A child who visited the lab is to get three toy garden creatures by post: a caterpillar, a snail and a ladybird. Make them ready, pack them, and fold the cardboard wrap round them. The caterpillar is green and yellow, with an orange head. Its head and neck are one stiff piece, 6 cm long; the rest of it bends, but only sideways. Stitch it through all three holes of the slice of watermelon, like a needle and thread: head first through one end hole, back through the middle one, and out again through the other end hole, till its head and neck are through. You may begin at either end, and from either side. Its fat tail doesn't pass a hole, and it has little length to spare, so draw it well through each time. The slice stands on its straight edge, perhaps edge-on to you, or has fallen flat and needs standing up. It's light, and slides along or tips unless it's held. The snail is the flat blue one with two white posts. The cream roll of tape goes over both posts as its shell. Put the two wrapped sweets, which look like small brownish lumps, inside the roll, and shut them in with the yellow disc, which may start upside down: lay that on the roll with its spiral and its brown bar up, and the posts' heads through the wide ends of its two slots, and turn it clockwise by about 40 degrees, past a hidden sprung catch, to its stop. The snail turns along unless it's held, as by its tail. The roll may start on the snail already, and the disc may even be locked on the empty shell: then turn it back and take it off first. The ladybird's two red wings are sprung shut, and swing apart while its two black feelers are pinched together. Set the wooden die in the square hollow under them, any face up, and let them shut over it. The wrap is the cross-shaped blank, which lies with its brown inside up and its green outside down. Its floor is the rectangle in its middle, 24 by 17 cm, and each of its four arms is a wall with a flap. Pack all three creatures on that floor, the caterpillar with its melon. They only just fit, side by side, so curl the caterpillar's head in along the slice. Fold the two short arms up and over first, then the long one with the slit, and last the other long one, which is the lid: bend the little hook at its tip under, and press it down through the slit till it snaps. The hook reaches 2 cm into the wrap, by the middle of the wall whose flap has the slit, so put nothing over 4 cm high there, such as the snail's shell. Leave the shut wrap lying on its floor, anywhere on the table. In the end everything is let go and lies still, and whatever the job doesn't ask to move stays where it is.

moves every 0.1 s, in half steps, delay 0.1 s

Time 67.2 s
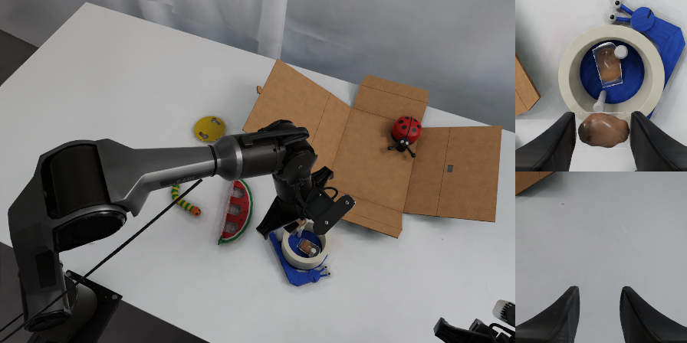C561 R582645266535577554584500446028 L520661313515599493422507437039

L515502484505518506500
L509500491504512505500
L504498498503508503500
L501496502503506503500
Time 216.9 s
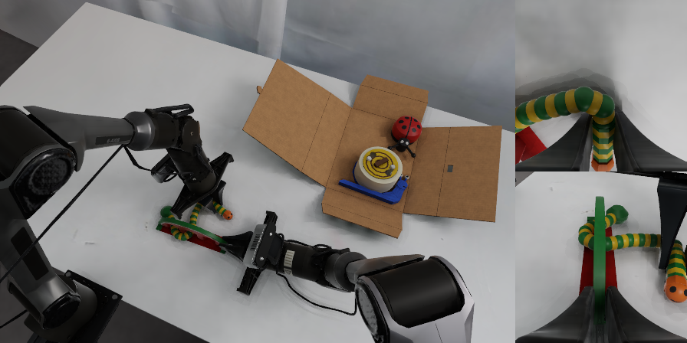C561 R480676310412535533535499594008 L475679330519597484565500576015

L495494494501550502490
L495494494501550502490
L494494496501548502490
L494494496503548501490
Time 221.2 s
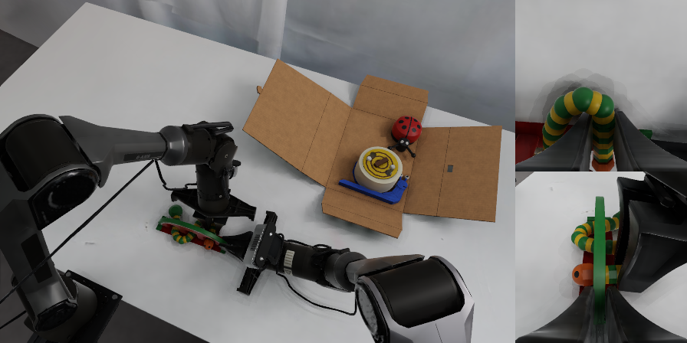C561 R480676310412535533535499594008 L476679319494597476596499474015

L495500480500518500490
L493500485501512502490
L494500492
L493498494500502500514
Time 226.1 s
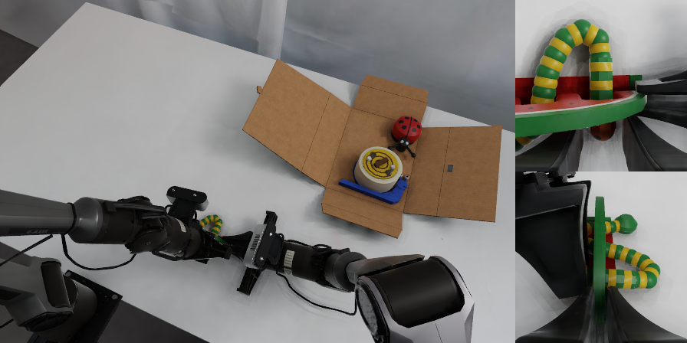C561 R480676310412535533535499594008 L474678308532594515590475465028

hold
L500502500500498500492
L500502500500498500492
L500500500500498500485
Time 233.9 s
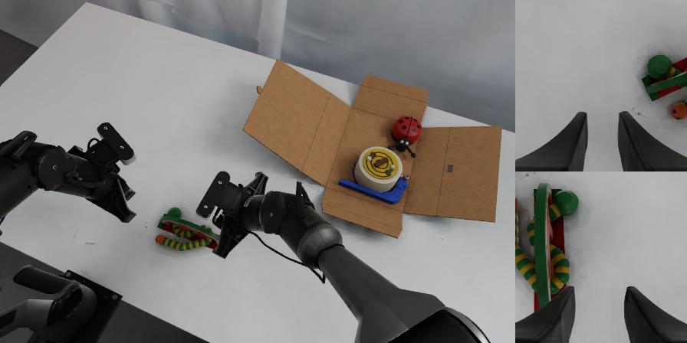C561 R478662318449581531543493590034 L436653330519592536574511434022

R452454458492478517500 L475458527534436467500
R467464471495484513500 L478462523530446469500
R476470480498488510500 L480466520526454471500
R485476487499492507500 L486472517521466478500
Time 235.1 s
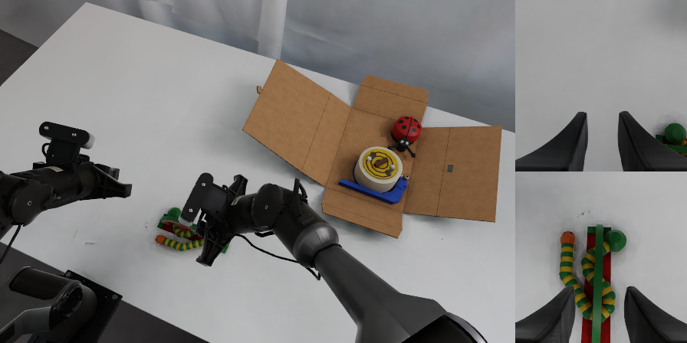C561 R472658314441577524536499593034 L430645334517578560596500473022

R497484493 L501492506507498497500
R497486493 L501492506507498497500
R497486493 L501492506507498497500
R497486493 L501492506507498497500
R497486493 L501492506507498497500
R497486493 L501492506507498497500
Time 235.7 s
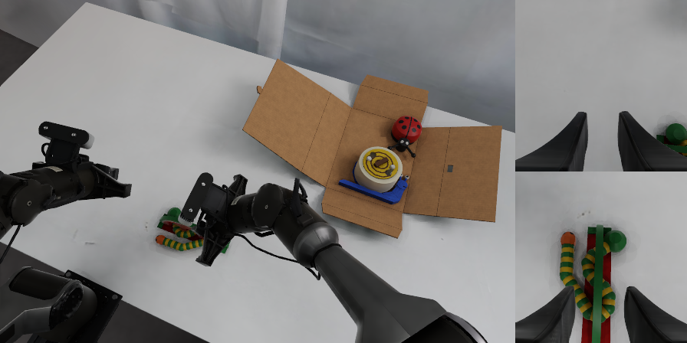C561 R471657314441577523536499593034 L430645334517578560596500473022

R497488493 L501492506507498497500
R498490496 L501492506507498497500
R499496498 L500494504505498498500
hold
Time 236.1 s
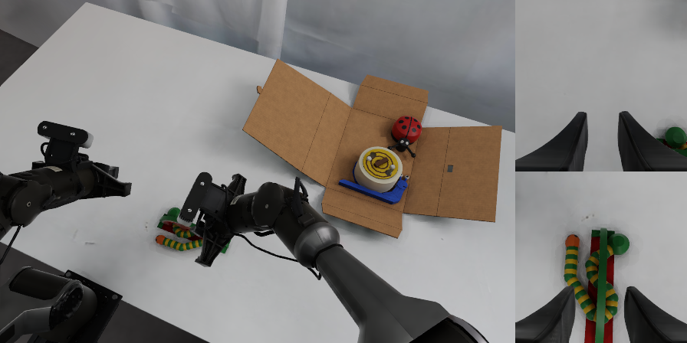C561 R471656314440577523535499594034 L430645334517577562597499474022

hold
hold
hold
R490516502501502502500
R482534508
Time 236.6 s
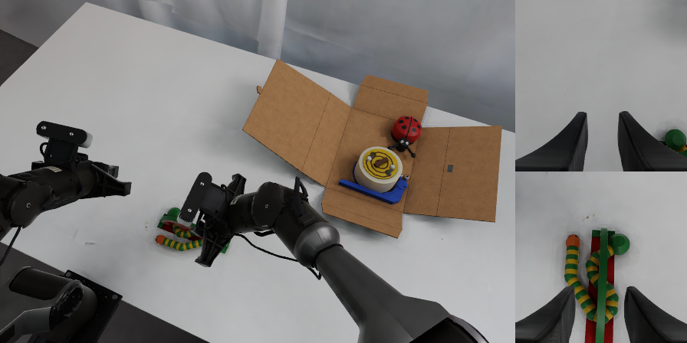C561 R471656313440577522534499594034 L430645335517576562597499474022

R474550510498504501500
R473564514497506499500
R474560516498506501500
R476554515
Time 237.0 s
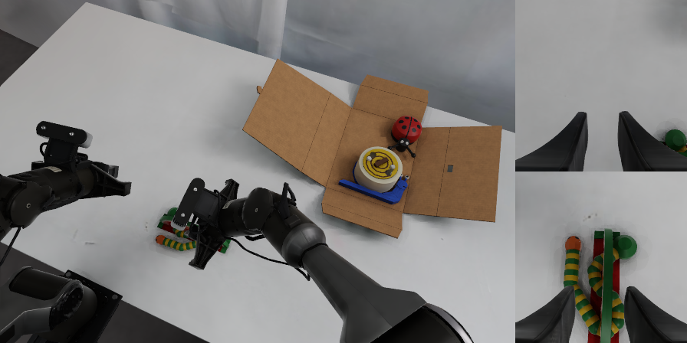C561 R467663314440577522535500594034 L430644335517576562597499474022

R481550515
R480548514
R487536510
R494522507
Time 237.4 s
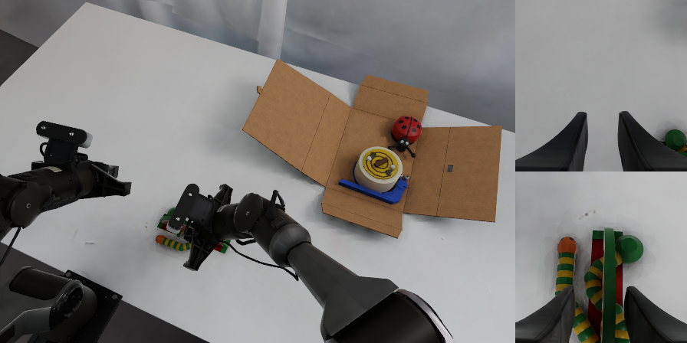C561 R464670315440577523535500594034 L430644335517576562597499474022

R498512505
R501510506
R501510506
R500510504
R500510504
R500510504
R500510504
R500512504
R500512504
R502510504
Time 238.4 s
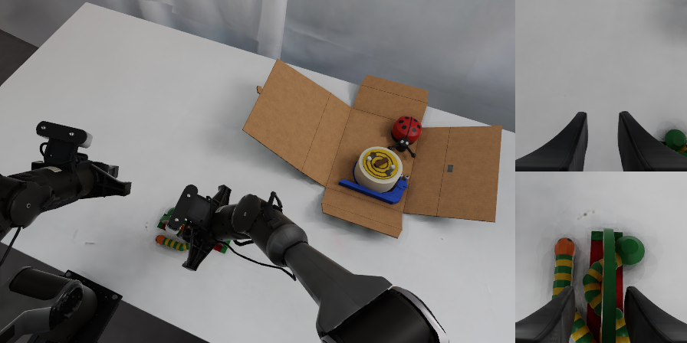C561 R463671316440576523536500593034 L430644335517576562597499474022

R501508502
R501508502
R501508502
R501508502
R501508502
R501508502
R501508502
R501508502
R501508502
R501506502
R500504500
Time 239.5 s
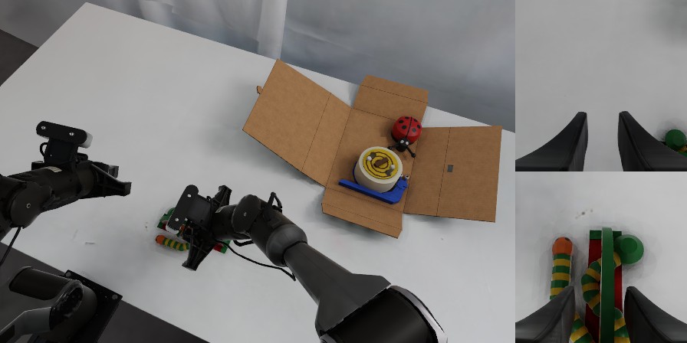C561 R463671316440576523536500593034 L430644335517576562597499474022

hold
hold
R500502500500500500491
R500502500499500498491
R500502500499500498482
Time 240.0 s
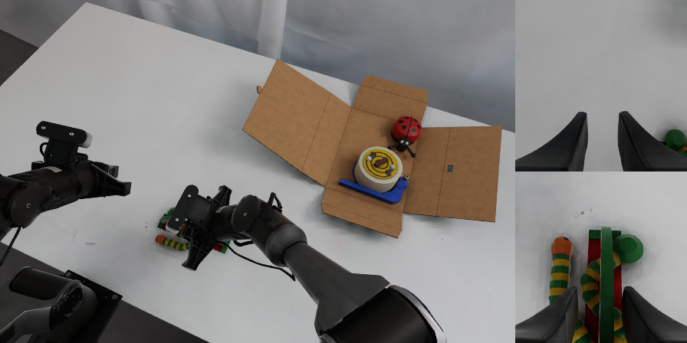C561 R463671316440576524536500593028 L430644335517576562597499474022

R500502500500500500484
R502502499500500500487
R501502497499500498491
R500502496497500499493
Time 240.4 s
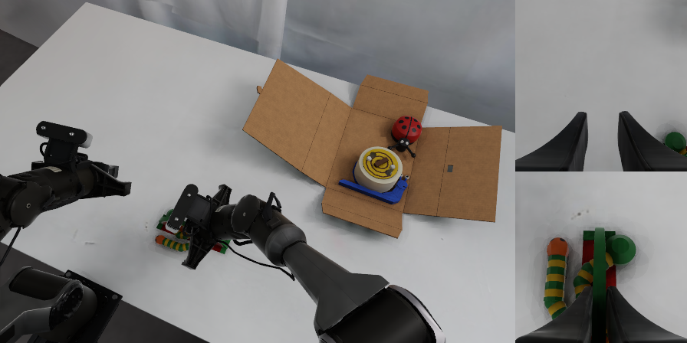C561 R463671317440576525537499593008 L430644335517576562597499474022

R500502496497500499495
R502502495497498499495
R500502496
R500502496
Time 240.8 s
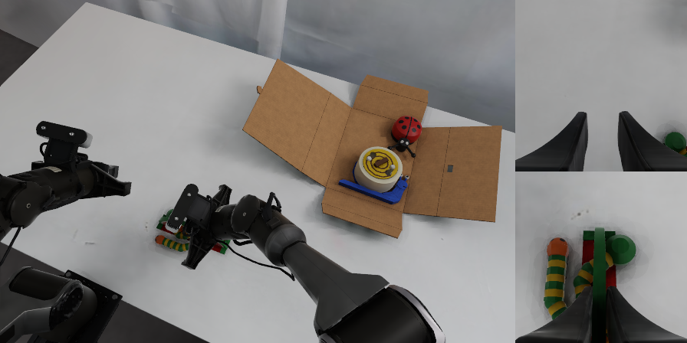C561 R463671317440576525537499593008 L430644335517576562597499474022

R502498499486498504493
R505492502474496510493
R508488503465496514493
R513484505459498516493
R514468507459498516493
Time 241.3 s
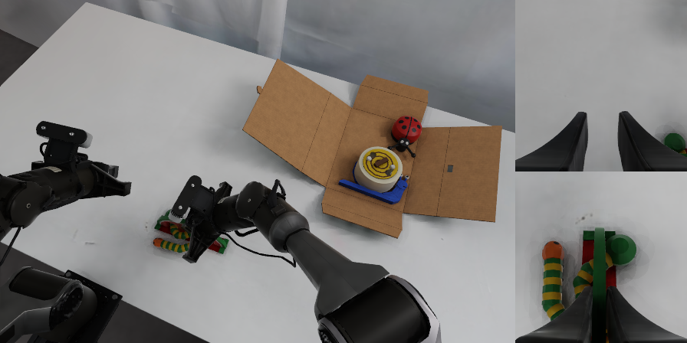C561 R463671318436575514536513592008 L430644335517576562597499474022

R513452505461498515493
R525444511474506510493
R536444517487516506493
R559436528495530502493
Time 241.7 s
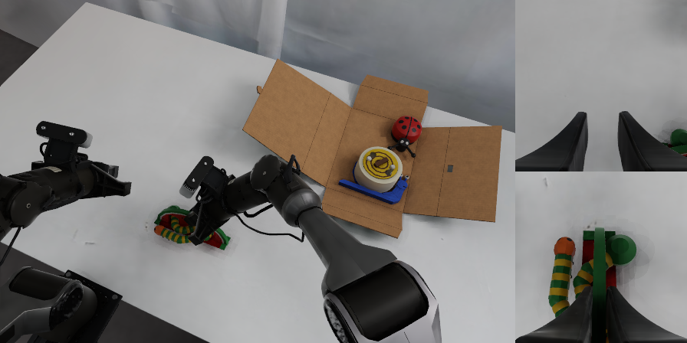C561 R465666320430572501536533587008 L430644335517576562597499474022

R575422539498538501493
R581424544501542502493
R581432544503544501493
R567450536503536501493
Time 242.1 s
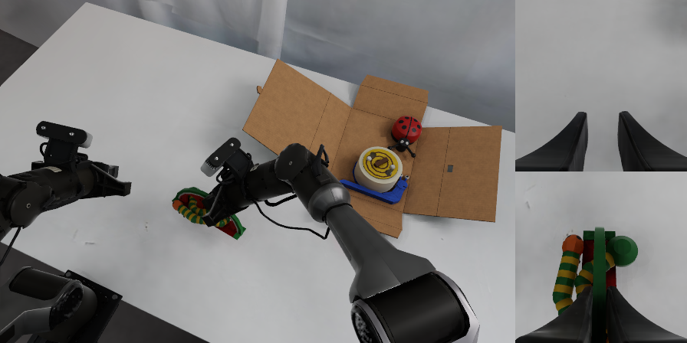C561 R476656325431571513552535578008 L430644335517576562597499474022

R566456534500536500493
R569458537500538500493
R562462531500532500493
R568462535503534501493
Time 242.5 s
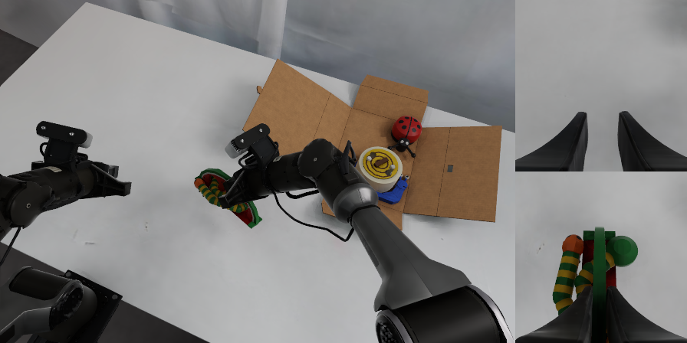C561 R486651331435572526566535566008 L430644335517576562597499474022

R574462537503538501493
R563466533503532501493
R567466536503536501493
R575466539503540501493
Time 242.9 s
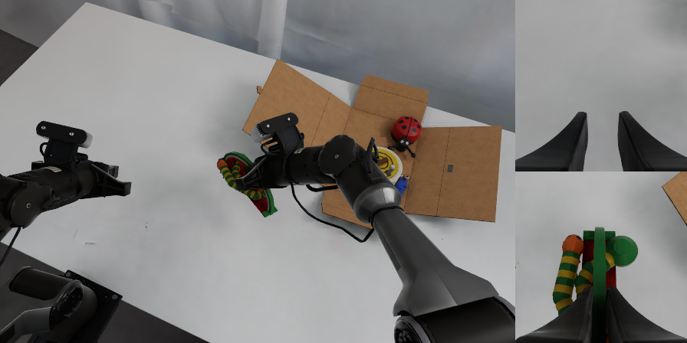C561 R495648337441572537577535553008 L430644335517576562597499474022

R562470531504534500493
R568470535504536500493
R576470538504538500493
R565472532504532500493
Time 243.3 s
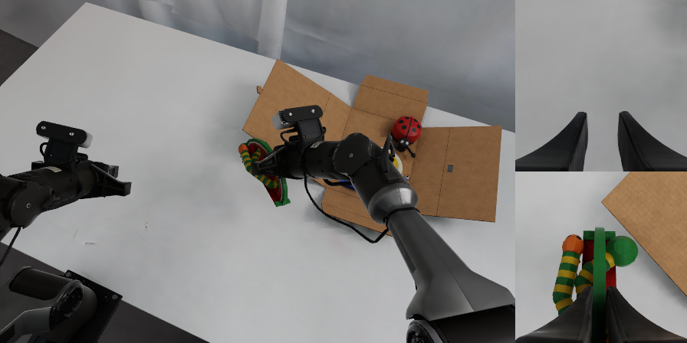C561 R506646343450572548586535536008 L430644335517576562597499474022

R571472536504536500493
R577472540504540500493
R564472535504534500493
R571468540507536501493
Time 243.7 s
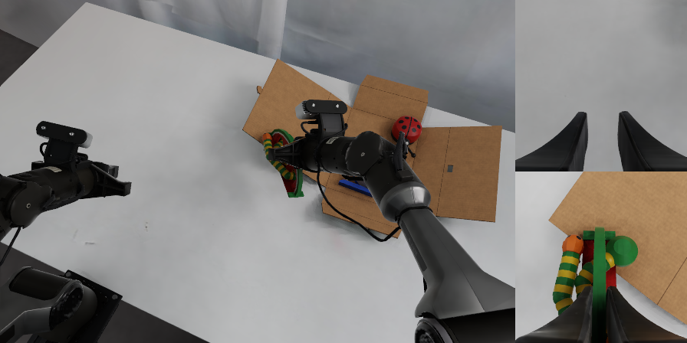C561 R516646347461573555592536518008 L430644335517576562597499474022

R577468544508538499493
R566470538508532499493
R572478542508536499493
R578484546508540499493
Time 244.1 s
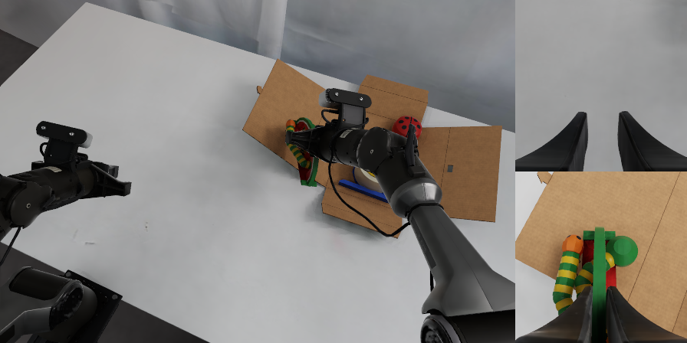C561 R525644352470573561594535504008 L430644335517576562597499474022

R566484538507534501493
R572486542507536501493
R578486546508538499493
R566484540508532499493
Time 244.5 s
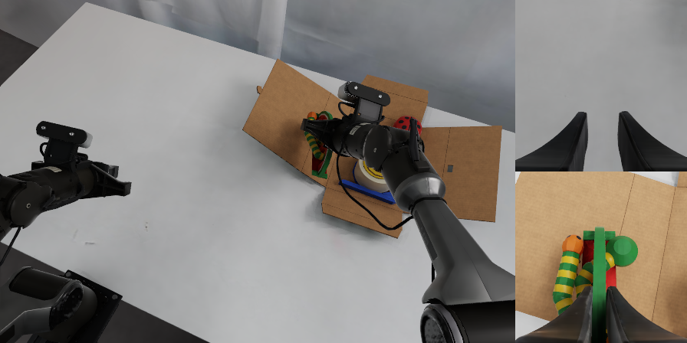C561 R535646358484574565592535484008 L430644335517576562597499474022

R572488542508534499493
R577490544510536498493
R566488538510532498493
R570496539508534499493
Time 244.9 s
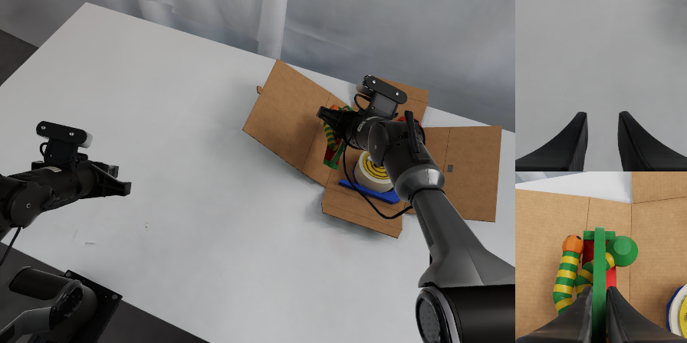C561 R546649363497574567588534467008 L430644335517576562597499474022

R568498539508532499493
R566500538508532499493
R560502530508528499493
R551500525508522499493
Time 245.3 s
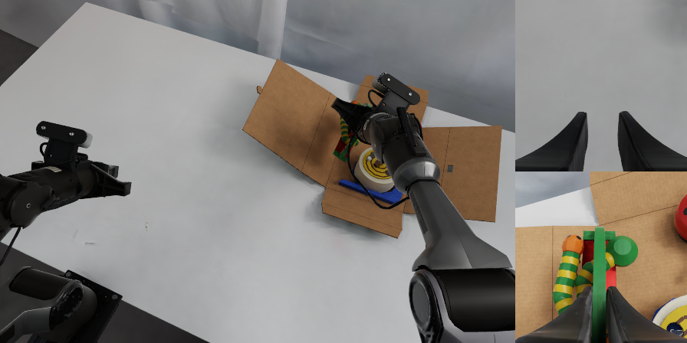C561 R553652368507573567582534455008 L430644335517576562597499474022

R543494522506518499493
R536488521505514498493
R527484516507510497493
R525482513507508497493
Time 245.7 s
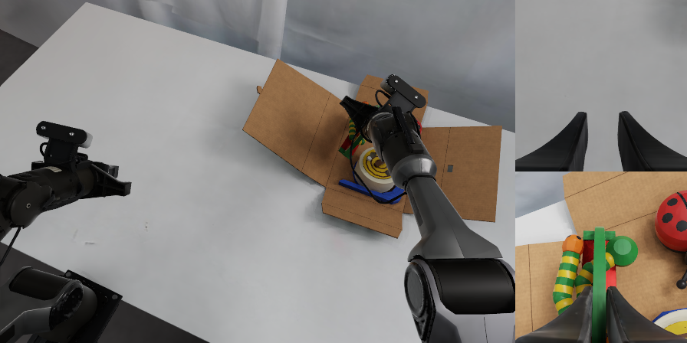C561 R559656371514574566578534447008 L430644335517576562597499474022

R525484513507508497493
R526484514507510497493
R524482513505508498493
R523482512505508498493
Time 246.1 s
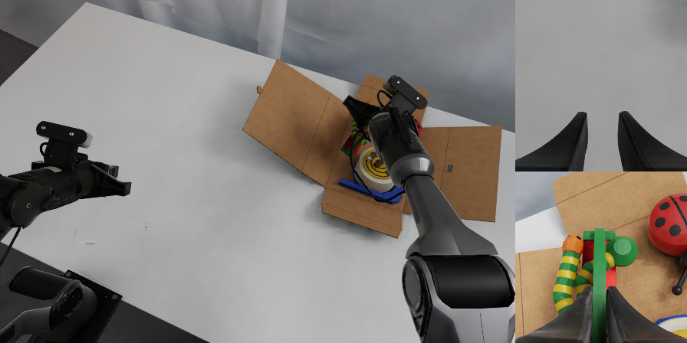C561 R560657372516573566576534444008 L430644335517576562597499474022

R523480512505506498493
R519478509505506498493
R517478508505504498493
R516476506507502497493
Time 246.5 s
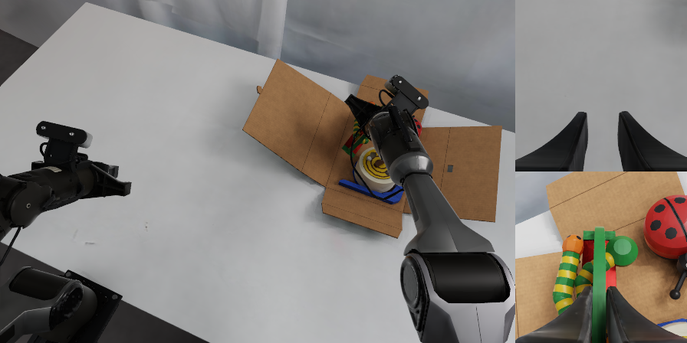C561 R562658372518574565574533442008 L430644335517576562597499474022

R514476507507502497493
R514476507507502497493
R511476506507500497493
R511476506505500498493
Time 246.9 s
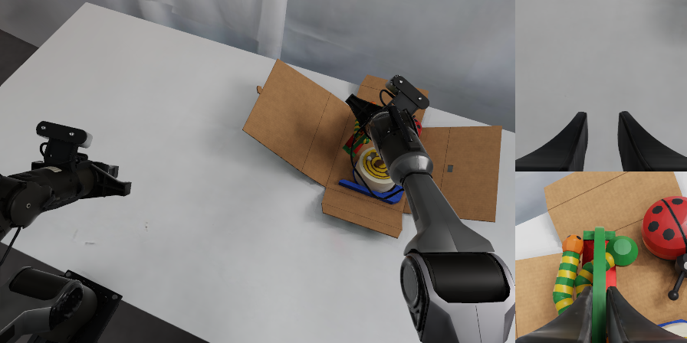C561 R562658372519573565574533441008 L430644335517576562597499474022

R511476506505500498493
R511476506505500498493
R511476506506500499493
R510476507506500499493
R510476507508502499493
R510476507507502497493
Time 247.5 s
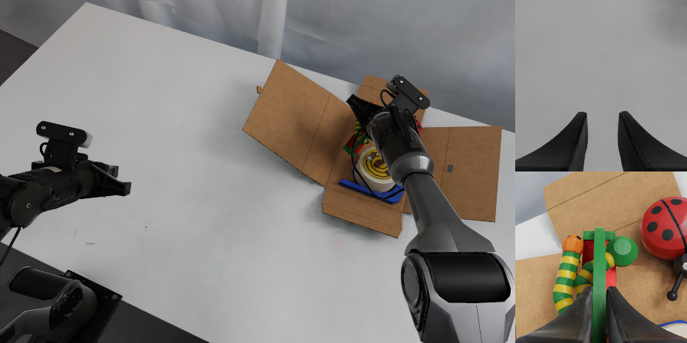C561 R562658372518574565574533441008 L430644335517576562597499474022

R510476507507500497493
R508476507505500498493
R507476506505500498493
R507476506505500498493
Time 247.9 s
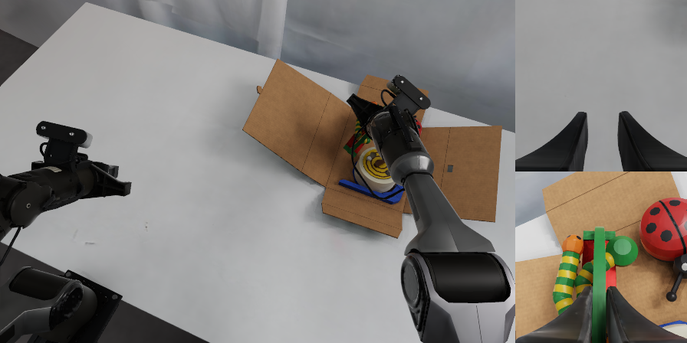C561 R563658373519573565574533441008 L430644335517576562597499474022

R505476511506500495493
R504476518505500491493
R504490518502500490493
R504504514502500490493
R504520509503500492493
R504524509505500496493
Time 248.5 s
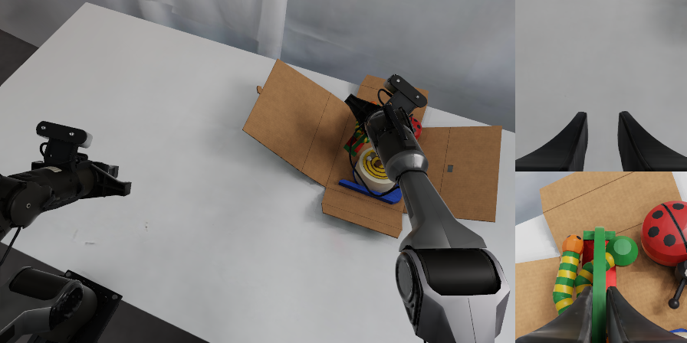C561 R563661374522573564575530441008 L430644335517576562597499474022

R503522507
R503510507
R501504508501500493493
R500500511500500489493
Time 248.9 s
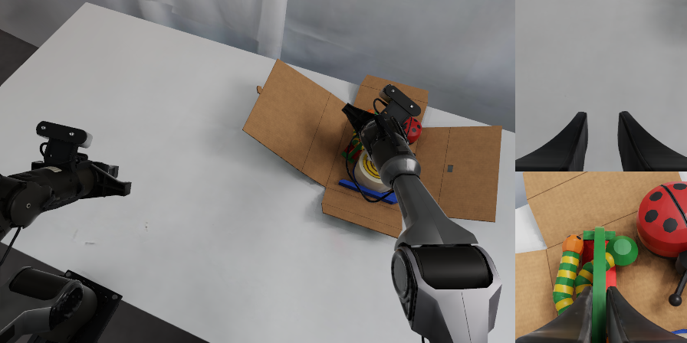C561 R563668374523574563575529440008 L430644335517576562597499474022

R500498511499500487493
R501490508500500489493
R502486510494500481493
R500490511486502473493
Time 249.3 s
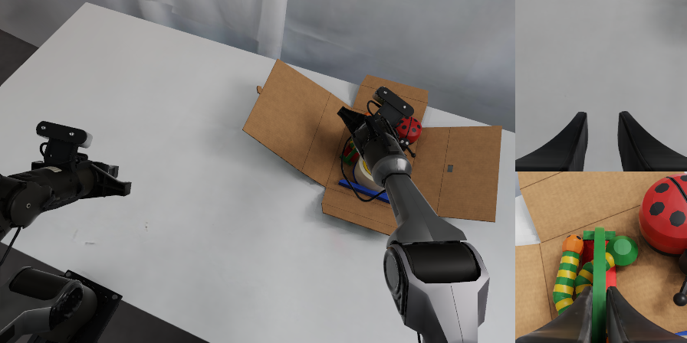C561 R563670375526575561576523439008 L430644335517576562597499474022

R498492510481502467493
R498494505477500464493
R503492501484500474493
R505492498491500484493
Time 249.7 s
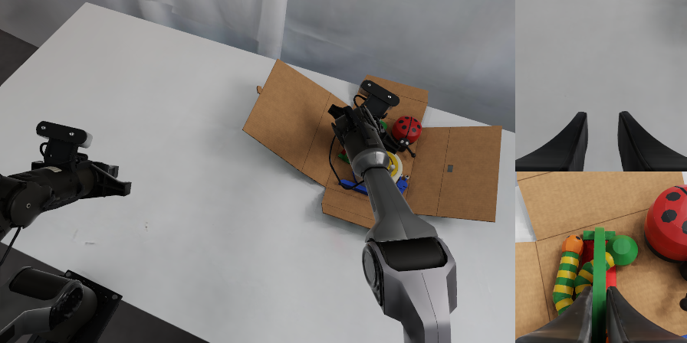C561 R561670377538576552578504438008 L430644335517576562597499474022

R508490499496500491493
R510490498499500494493
R511490500
R511490500
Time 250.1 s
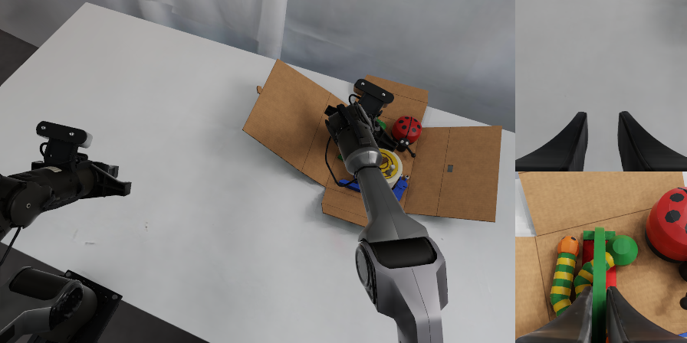C561 R560671377539576551579501438008 L430644335517576562597499474022

R510490498
R508490499
R508490499
R511490500
R511490500
R510490498
R508490499
R508490499
R510490498
R511490500500502496514
R511490500500502496513
R510490498500502496509
R510492498
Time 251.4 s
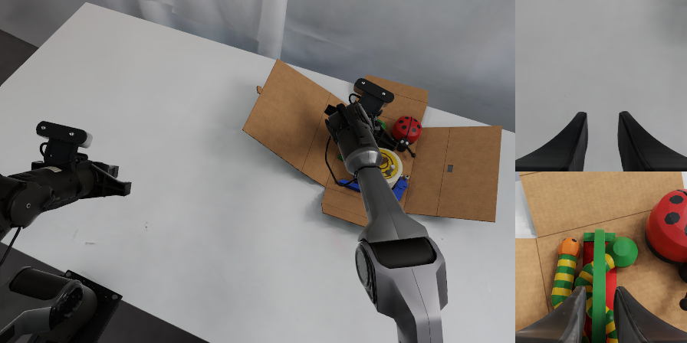C561 R561670377539576552579502438019 L430644335517576562597499474022

R510494498
R510494498
R510478498 L518482516505512506500
R509460496 L536462532510522513500
R521432488 L574448557514540527500
R529412482 L601450573513550538500
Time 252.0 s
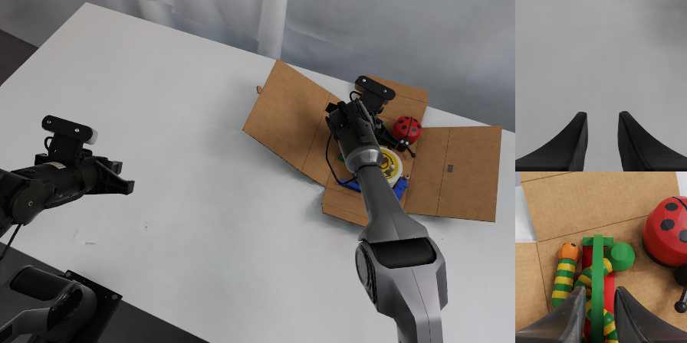C561 R561667376540576551579500438020 L436640338520575563593507463022

R554390460497498499500 L627464572514554542504
R580378440496496500500 L640478567514556542500
R595384418494496501500 L649492549515552539500
R594396407496496500500 L654502536516550536500
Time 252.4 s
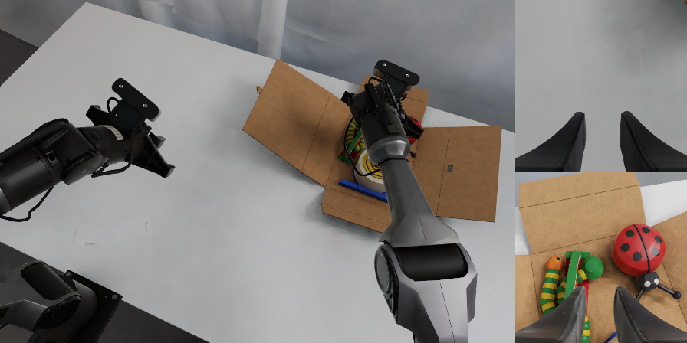C561 R568652370538578550580499440020 L455636348521576562575528440025

R581410393496494502500 L658508519518548531500
R571418385498492501500 L656516506520546530500
R562428375498492501500 L653524490520544526500
R555434370500494500500 L653528479520542524500
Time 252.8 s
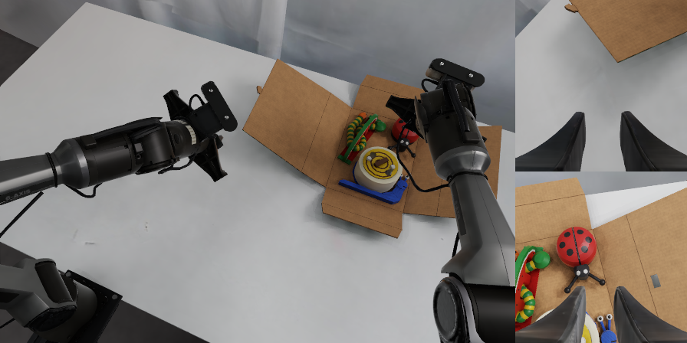C561 R582635350535580549582499443020 L485639351527573562544548424025

R546448363 L648532468521540521500
R539458357502494499500 L646536458522540519500
R530472353 L638540447521540517500
R523480351 L634544437521538517500
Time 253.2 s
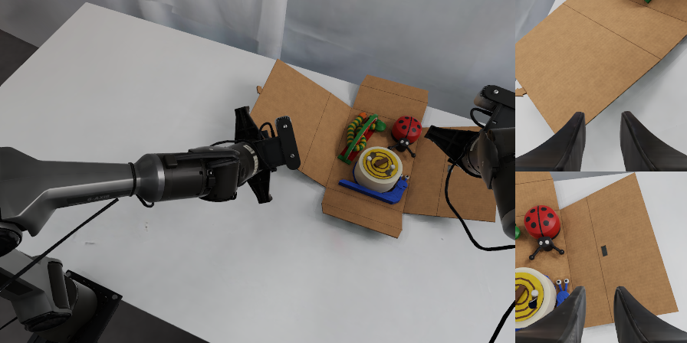C561 R588628326532580550584500445020 L509646343535570562518560422025

R513494349504496498500 L629546426522538514500
R506506348 L624548420521538512500
R496520350505498498500 L616552412520536511500
R489532354505498498500 L609556407520536511500
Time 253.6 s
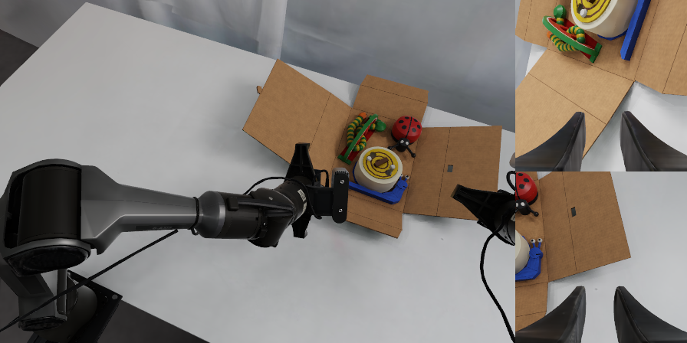C561 R589628300531580551585501447020 L531655329545567559494569427025

R481546361506500495500 L589550416519530507500
R477556366506500495500 L573544428516526506500
R476558388506502495500 L549530449512516503500
R479554409504502494500 L536522464510512502500
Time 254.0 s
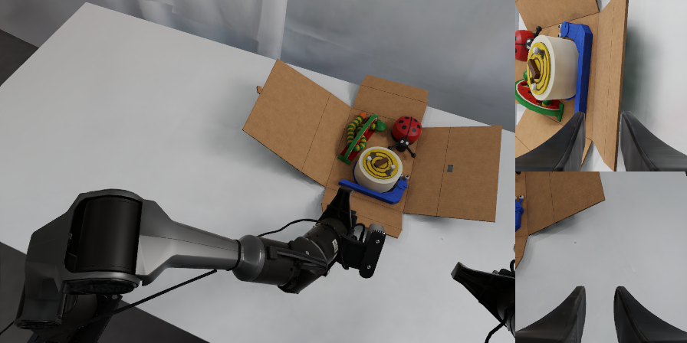C561 R585637277533578553585501447020 L544664315552565555478573435025

R485540437505502496500 L524512480507506501500
R490532454 L517506488506502499500
R493520470 L511502495
R495514480 L507500501
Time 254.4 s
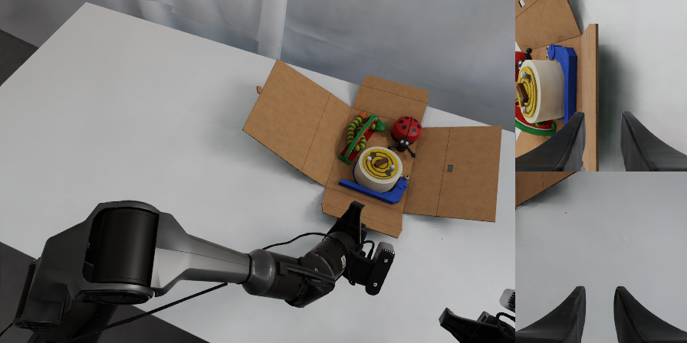C561 R583642268534577554584501446020 L547666312554564555475574438025

R500508489 L504498505
R502504495 L502498505
R503502497 L502496505
R503502497 L502496505
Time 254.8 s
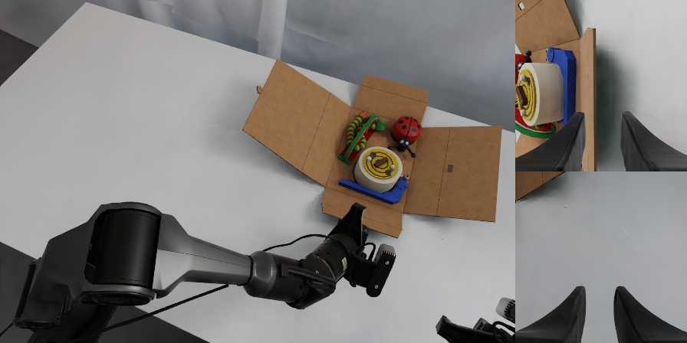C561 R582643267534577555585501447020 L547666312554564554475574438025

R503502497 L502498505
R503502497 L502498505
R503502497 L500498504
R503502497 L501498506
R503502497 L502498505
L500498504
L500498504
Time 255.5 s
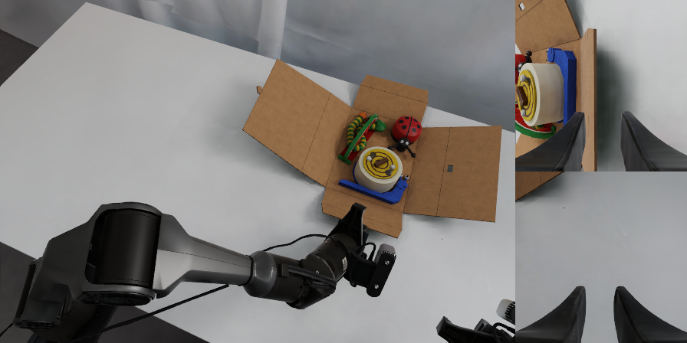C561 R582644266534576555584501446020 L547666312555564555475574438025

L500498504
L501498506
L505508522
L510518537
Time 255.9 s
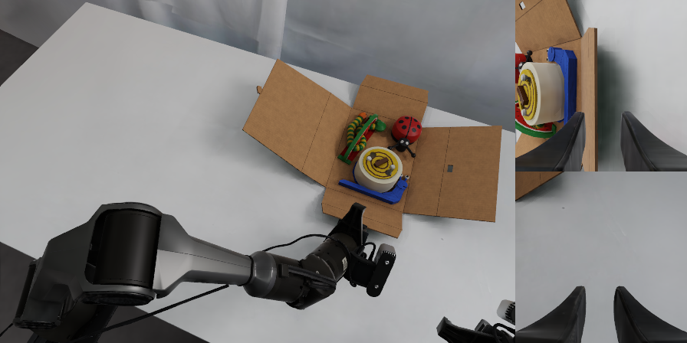C561 R582644266534576555584501446020 L547666312554563555475575438025

L516524545
L519528551
L514518535
L510508517
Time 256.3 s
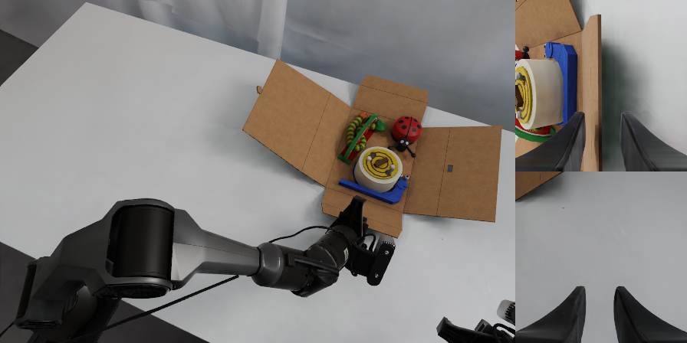C561 R582644266535576555584501446020 L549671319554563556475575439025

L507500506
L505498502
L503498503
L503498503
L503500503
L503500503
L503498503
L503500503
L503500503
L503500503
L503500503
L503500503
L503498503
hold
